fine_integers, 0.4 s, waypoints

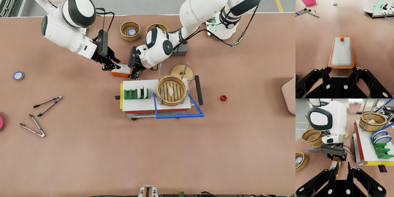R 364 -144 203, -2 61 -79, 100 7 3, 36. L 300 -104 16, -9 -61 -79, -99 13 1, 75. Camera 829 27 933, -35 -2 -94, 0 100 -2
36401,-14412,20267,-17719,-19153,-6289,3572,30013,-10391,1577,16981,-19372,5816,7500

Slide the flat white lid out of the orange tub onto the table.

29971,-19398,12486,-21744,-19940,-2995,3604,30014,-10401,1583,16980,-19376,5809,3508
